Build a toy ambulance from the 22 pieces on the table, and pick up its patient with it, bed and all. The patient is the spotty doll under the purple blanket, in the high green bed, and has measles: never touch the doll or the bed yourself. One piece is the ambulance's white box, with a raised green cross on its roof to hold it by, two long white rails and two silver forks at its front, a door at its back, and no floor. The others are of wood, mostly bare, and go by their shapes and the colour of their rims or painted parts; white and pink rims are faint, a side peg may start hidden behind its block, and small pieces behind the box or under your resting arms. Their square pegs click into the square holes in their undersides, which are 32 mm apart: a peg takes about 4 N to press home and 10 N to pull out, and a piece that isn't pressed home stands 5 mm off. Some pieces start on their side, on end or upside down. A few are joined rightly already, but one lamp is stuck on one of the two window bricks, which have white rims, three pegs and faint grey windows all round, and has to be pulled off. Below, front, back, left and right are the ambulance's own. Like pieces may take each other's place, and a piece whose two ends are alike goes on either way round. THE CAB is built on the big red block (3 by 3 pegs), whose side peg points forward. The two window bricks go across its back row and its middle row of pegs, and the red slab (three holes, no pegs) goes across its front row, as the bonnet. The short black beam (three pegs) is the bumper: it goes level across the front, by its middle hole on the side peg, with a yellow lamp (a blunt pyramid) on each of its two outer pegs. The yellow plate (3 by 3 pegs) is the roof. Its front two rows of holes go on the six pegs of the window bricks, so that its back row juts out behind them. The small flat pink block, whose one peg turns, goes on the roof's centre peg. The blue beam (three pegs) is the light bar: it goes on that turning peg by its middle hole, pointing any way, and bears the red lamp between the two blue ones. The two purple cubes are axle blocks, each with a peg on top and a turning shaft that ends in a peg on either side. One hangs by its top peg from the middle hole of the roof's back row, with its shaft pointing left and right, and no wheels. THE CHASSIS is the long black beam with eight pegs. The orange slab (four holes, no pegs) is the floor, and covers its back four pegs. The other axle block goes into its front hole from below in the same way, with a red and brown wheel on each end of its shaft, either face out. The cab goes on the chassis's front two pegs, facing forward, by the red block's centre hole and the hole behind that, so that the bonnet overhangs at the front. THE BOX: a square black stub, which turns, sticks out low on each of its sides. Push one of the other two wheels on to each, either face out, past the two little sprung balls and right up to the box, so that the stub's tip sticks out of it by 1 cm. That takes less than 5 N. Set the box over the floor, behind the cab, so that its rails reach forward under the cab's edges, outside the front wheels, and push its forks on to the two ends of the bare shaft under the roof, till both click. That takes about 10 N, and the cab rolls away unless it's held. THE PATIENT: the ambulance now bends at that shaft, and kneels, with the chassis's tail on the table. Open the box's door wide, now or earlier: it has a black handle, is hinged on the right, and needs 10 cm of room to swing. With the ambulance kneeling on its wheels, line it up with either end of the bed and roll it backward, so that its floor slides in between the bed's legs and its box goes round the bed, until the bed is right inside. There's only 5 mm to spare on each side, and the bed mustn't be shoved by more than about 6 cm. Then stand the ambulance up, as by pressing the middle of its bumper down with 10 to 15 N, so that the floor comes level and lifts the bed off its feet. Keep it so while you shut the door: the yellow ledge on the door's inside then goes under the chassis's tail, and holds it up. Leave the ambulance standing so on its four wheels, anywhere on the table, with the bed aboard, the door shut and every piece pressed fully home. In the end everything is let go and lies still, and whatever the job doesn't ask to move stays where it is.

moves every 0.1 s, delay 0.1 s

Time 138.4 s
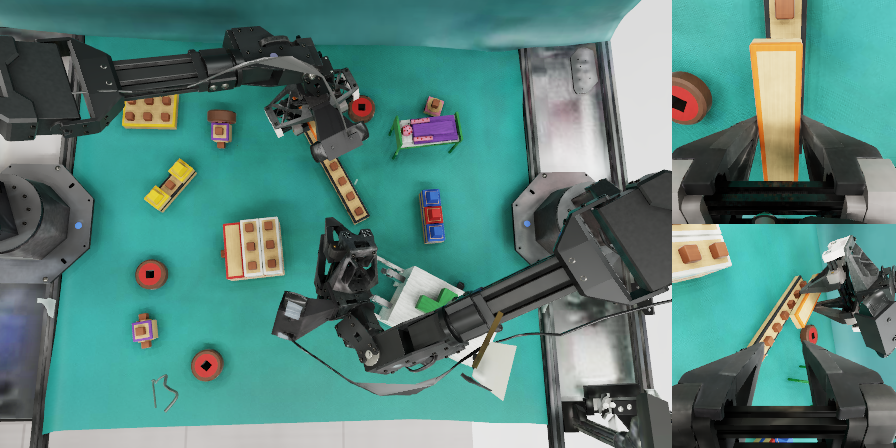C580 R510671277470549582519419556031 L506694330507600500412506453031

L497513497
L498510497
L499506498
L500503498
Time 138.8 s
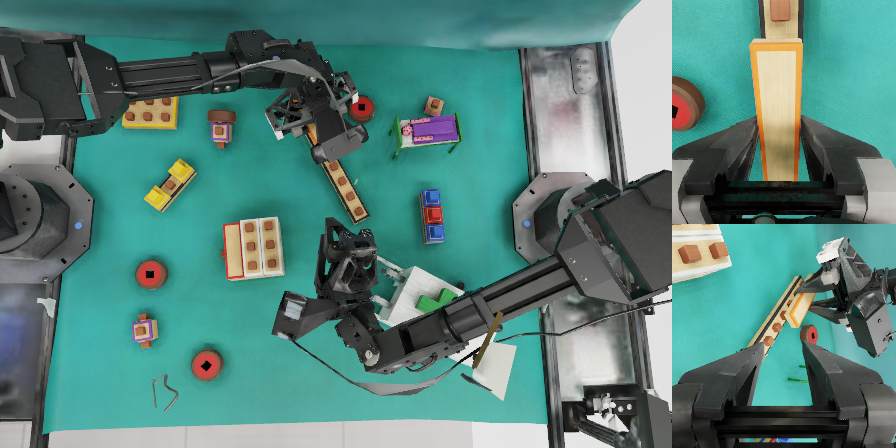C580 R510671277470549582519419556031 L505697329505600499412504453031

hold
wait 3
L499500500
L498501502
L499501501
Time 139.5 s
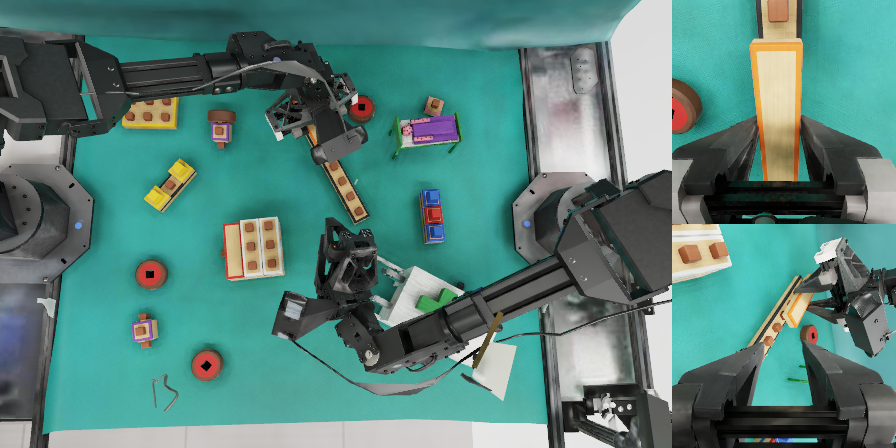C580 R510671277470549582519419556031 L505697329504600499412503453031

L500501500
L500502499
L500502499
L500503500
L500503500
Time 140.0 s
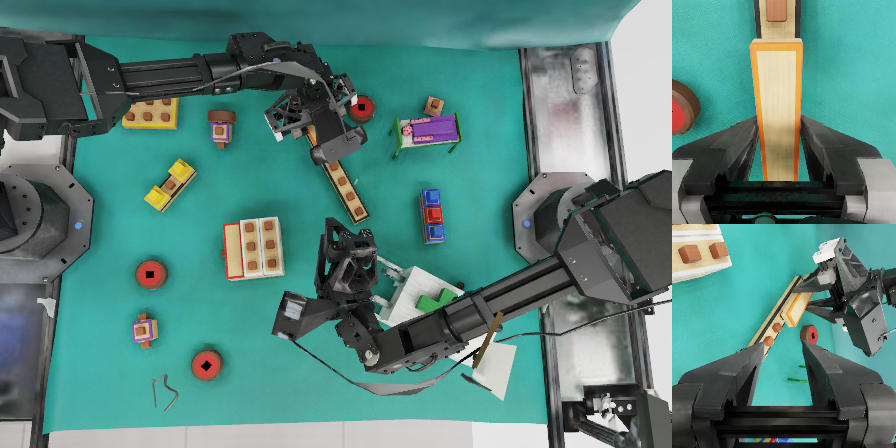C580 R510671277470549582519419556031 L505698329504600499412503453031

L500502500
L499503500
L500503499
L500504500
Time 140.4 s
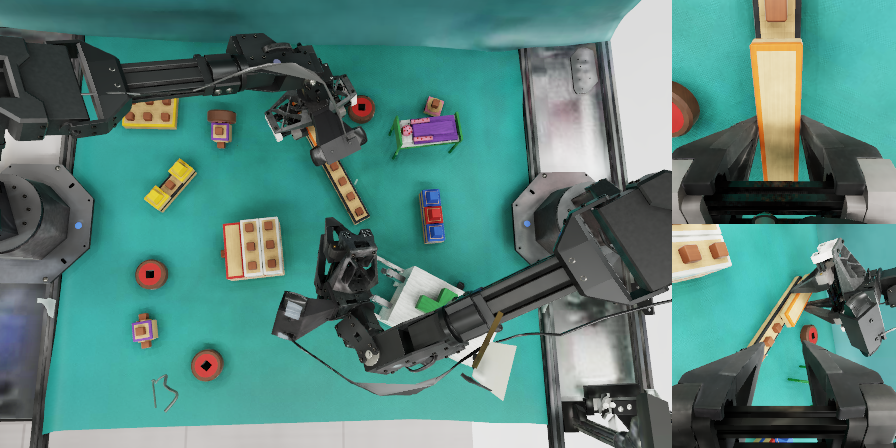C580 R510671277470549582519419556031 L505698329504600499412503453031

L500505499
L500505500
L500505499
L499506499
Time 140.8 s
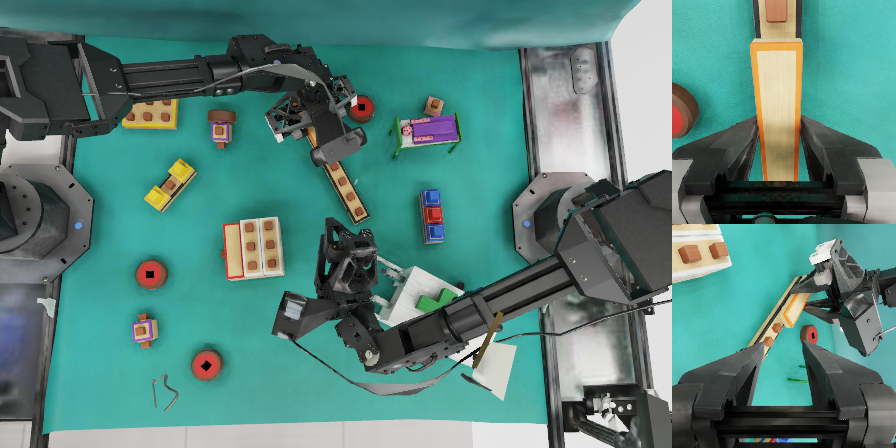C580 R510671277470549582519419556031 L505699329505600499412504453031

L499507499
L498508500500500501490
L498509499
L500500500500500500490
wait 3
L501495500498501494490
L502488502495502488490
L503487502493503484490
L502488501493502484490
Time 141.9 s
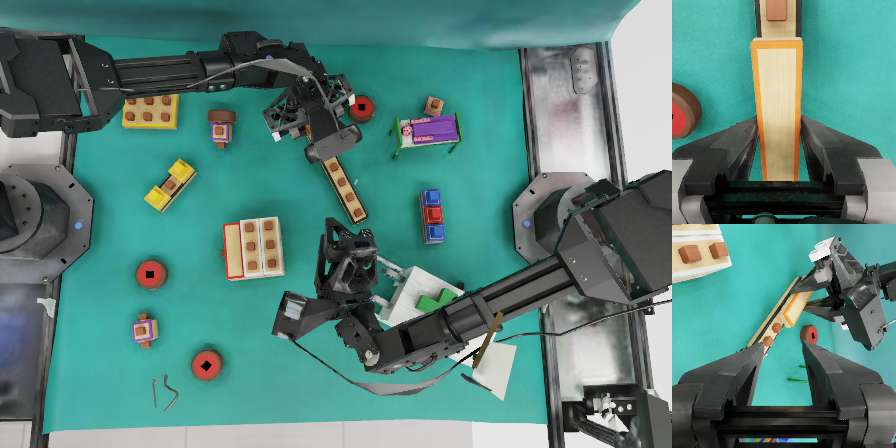C580 R510671277470549582519419556031 L505698329514599494411510456031

L506490501495501489490
L510492501498500494490
L506495499
L502498499500500499490
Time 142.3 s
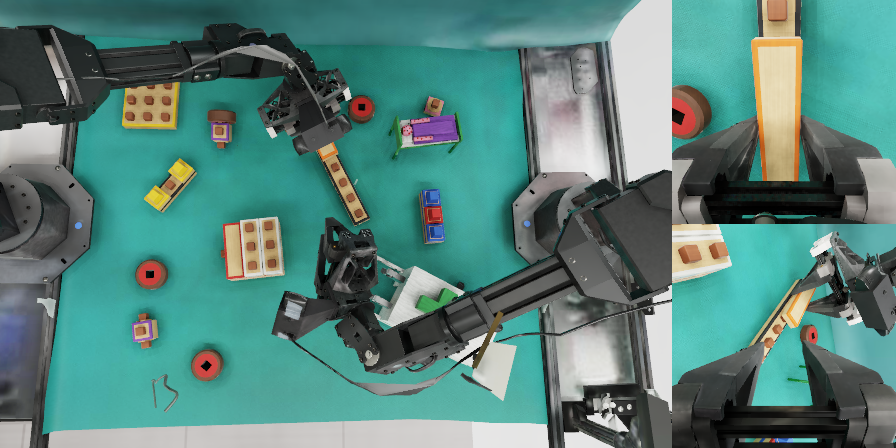C580 R510671277470549582519419556031 L506698329522597489411515456031

L500499499
L500501499
L500503499
L500504499
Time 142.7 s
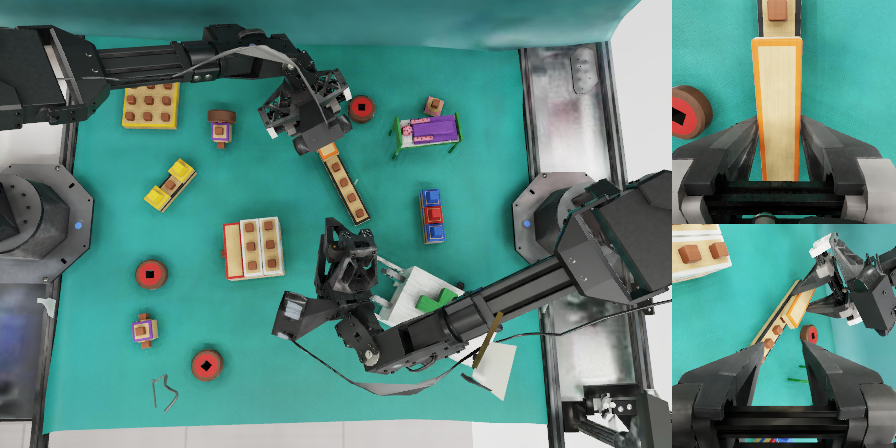C580 R510671277470549582519419556031 L506698329522597489412515456031

L500507499
L500505500
L500505499
L499504499
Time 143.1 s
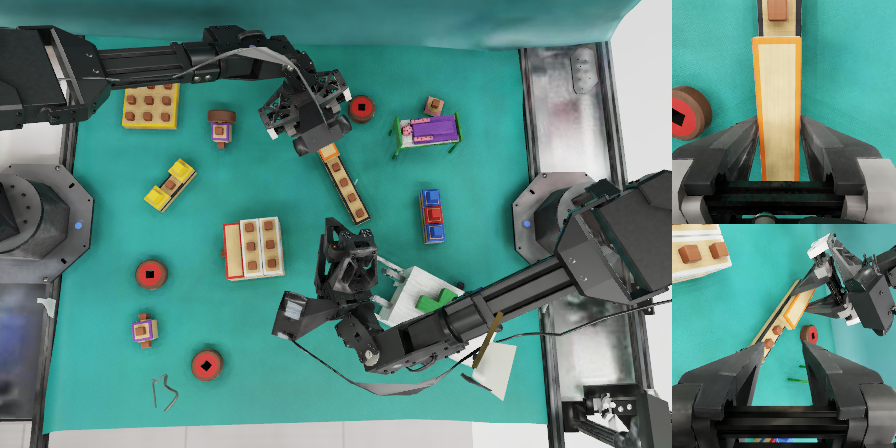C580 R510671277470549582519419556031 L506699329523597489412516456031

L499504499
L500503499
L499503500
L500503499
L499502500
L500503499
L500503499
L499503499
L500502499
L499503499
L500502499
L500503499
L503499501502500493490
L507494503505500485490
L510491505507500480490
L511488507508500477490
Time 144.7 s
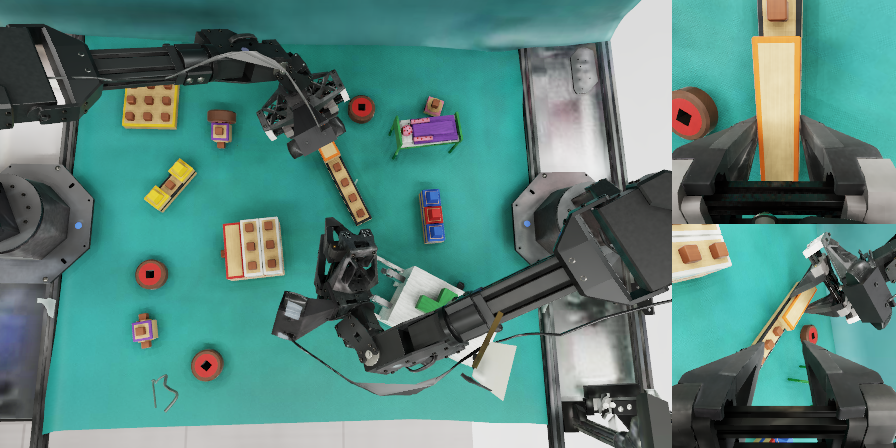C580 R510671277470549582519419556031 L508699329535593493414529458031

L512484508508499476490
L511482509507498476490
L507490506504497485490
L502497504501496493490
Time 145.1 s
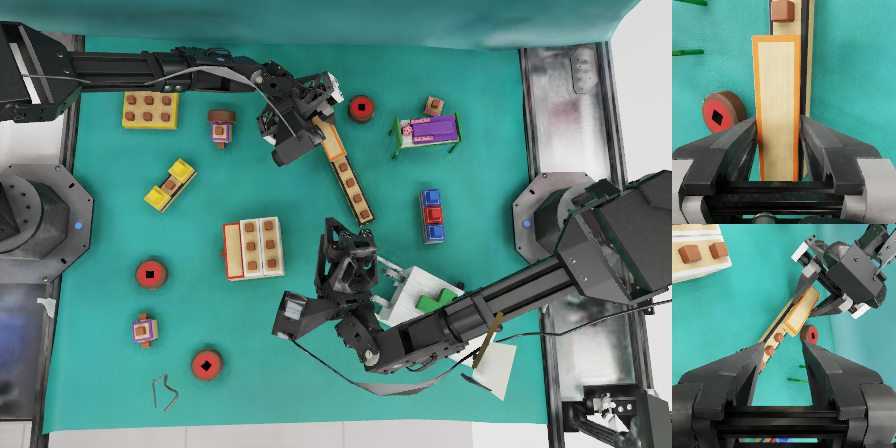C580 R510671277470549582519419556031 L511698330556583499422552464030

L501498503500497498490
L501499503
L501500501
L501502501
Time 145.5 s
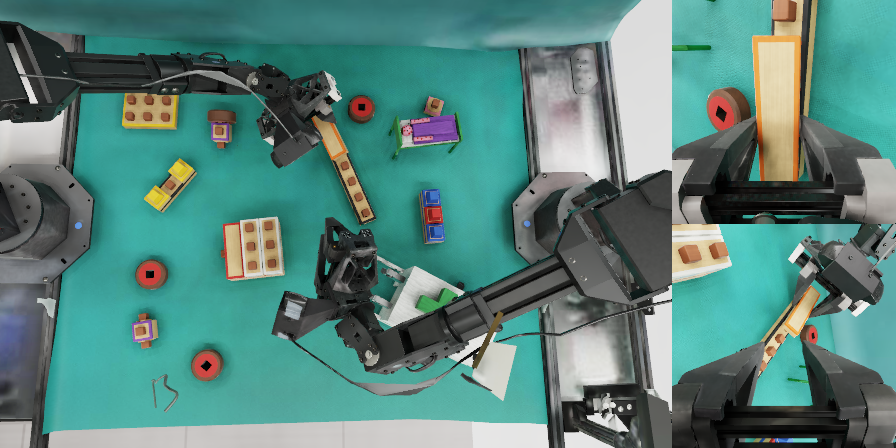C580 R510671277470549582519419556031 L511698330557582500424553462030

L500503501
L500505501
L499508500
L499508500
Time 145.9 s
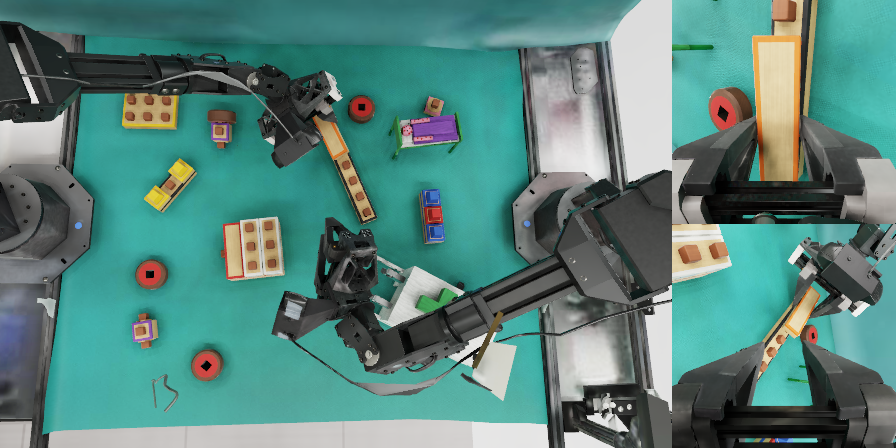C580 R510671277470549582519419556031 L511698331558581500425554463030

L498510500
L498512500
L497513499
L496515500
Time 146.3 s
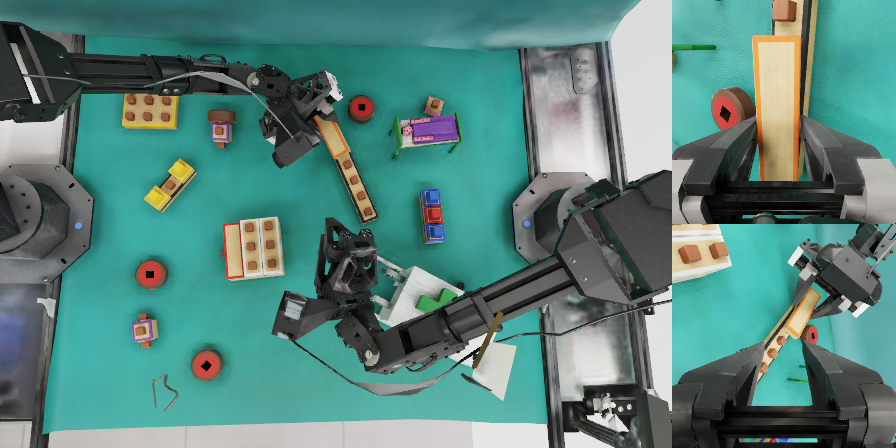C580 R510671277470549582519419556031 L512698331559581501425555463030

L496517499
L496515499
L495515499498499503490
L495515499498500503490
